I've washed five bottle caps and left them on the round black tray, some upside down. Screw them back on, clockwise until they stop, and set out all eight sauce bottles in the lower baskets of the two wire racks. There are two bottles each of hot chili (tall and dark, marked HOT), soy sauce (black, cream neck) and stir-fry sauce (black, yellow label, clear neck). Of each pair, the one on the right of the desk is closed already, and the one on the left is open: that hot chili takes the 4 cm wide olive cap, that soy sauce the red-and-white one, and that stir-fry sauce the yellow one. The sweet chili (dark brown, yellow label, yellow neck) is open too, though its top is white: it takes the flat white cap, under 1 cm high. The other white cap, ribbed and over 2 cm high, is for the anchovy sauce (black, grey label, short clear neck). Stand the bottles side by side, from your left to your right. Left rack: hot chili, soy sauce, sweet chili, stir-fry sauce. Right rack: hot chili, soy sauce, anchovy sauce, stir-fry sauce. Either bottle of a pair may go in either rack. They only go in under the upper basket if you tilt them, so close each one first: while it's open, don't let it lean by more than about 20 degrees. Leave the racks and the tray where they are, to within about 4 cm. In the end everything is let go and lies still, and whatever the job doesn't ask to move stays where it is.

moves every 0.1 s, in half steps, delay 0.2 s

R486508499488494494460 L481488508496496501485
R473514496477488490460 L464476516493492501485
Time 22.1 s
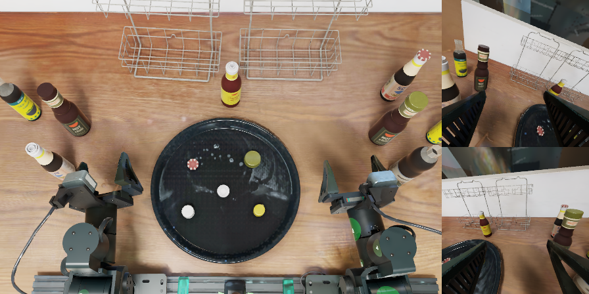C571 R563674304489505599599505510092 L442677310491508599593466511092

R446522487455478480480 L430450534487488503493
R427512480445468470500 L409418546488490504500
R415514474436464462500 L389410560488496504500
R413518473432464457500 L385418565491504505500
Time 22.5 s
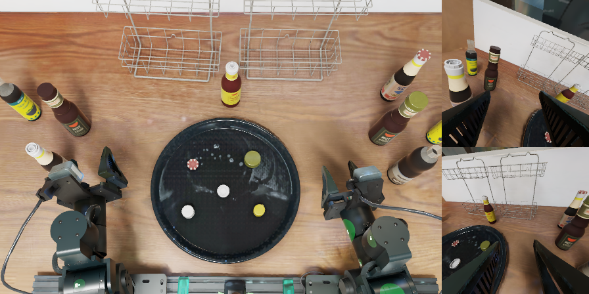C571 R555682302477534591597502523052 L429674314478518596590466527078

R412520471431464456500 L382442567493512503500
R410520472432466457500 L379460570495516504500
R406522473432468457500 L376484570500520503500
R402526471430470459500 L373498569503520503500
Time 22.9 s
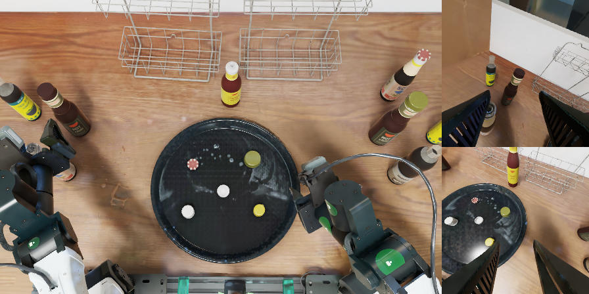C571 R539690295474578556587494549052 L405667324474527593588467534078

R411526477437472464500 L380520564503524507500
R421526479441474468500 L384534560506526511500
R437532486456480481500 L411566546506532521500
R451542491468484490500 L435592535507536528500
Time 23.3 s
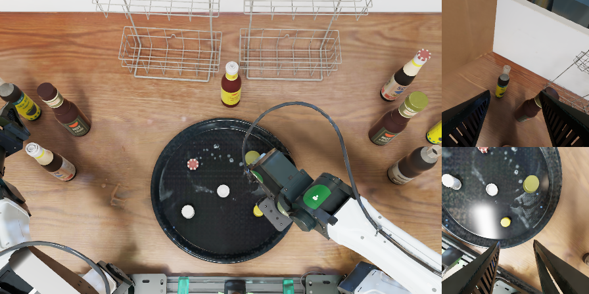C571 R525698290496599512575495566052 L379675336481527594590467528078

R472542491482490497500 L475606523507536541500
R479536496491492502500 L501610514508536548500
R483520498497494503500 L517586517508528545500
R492514493496494501500 L525578518502522534500
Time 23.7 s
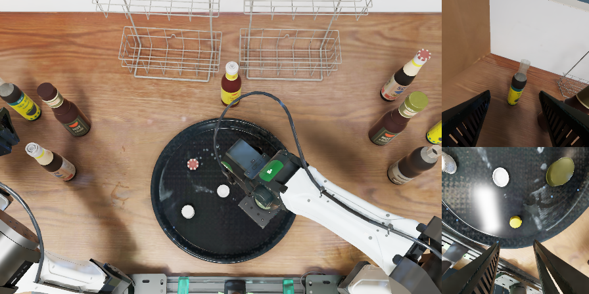C571 R521705290499600503572499569052 L373692341490519598598486512078

R497512490494496499500 L520552528499514521500
R497510490496496498500 L515530537500510513500
R497510490 L508510532502506509500
R498510491 L496498521503502507500
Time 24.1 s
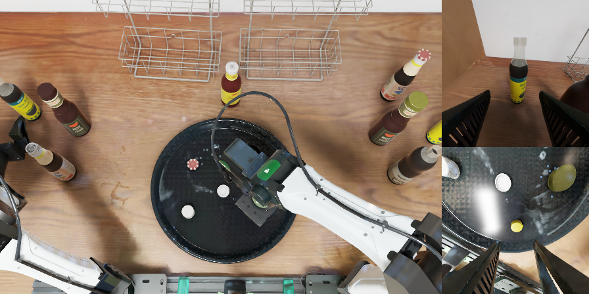C571 R521705290499600502572499569052 L376701344495518598600495506078

R499508493 L490494510502500506500
R499506496 L490496510
R499504496 L490496510
L492498509
